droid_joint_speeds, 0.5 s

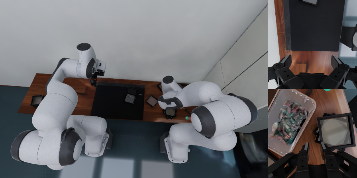R joints 6 -15 11 -169 -19 147 95, 292 -252 99, -3 -25 -97, -96 26 -4, 24. L joints 0 -41 -1 -154 1 113 44, 330 309 311, 1 2 -100, -100 0 -1, 85. Camera -178 17 1156, 47 3 -88, 7 -100 1

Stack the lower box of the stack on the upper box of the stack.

[0.05, 0.52, 0.13, 0.56, 0.07, -0.17, 0.62, 0.66, 0.00, 0.00, 0.00, 0.00, 0.00, 0.00, 0.00, 0.00]
